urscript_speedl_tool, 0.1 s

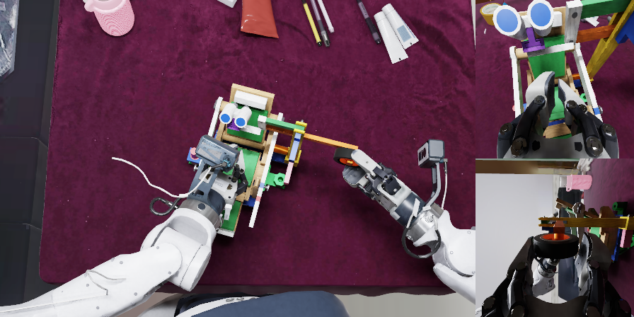R 206 1102 270, -71 1 70, 2 100 1, 59. L 1 1135 289, 43 39 82, 89 -3 -45, 3. Camera 1326, 0 97 24, 100 0 0

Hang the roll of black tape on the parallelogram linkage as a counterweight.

speedl(in_tool([0.010, 0.022, 0.004, 0.00, 0.00, 0.00]), a=5) # right
rq_move(218) # right
speedl(in_tool([0.000, 0.000, 0.000, 0.00, 0.00, 0.00]), a=5) # left
rq_move(252) # left
